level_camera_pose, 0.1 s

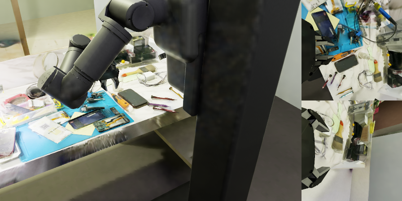R 82 698 1497, -53 59 61, 75 0 66, 107. L -174 678 1142, 5 95 32, 96 -13 24, 35. Camera 807, 0 55 83, 100 0 0
R520674624447559561575500566107 L457669535505595532596487524035

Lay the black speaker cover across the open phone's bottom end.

L456687533499600498590501543035
